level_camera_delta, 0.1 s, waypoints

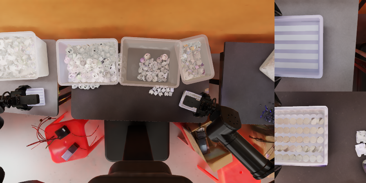R 353 922 -131, 0 100 1, 34 -1 94, 97. L -590 932 -93, 0 100 0, 4 0 -100, 96. Camera 950, 1 100 -7, 100 -1 0

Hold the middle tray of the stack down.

R500500500500498500494 L499500500500499500494
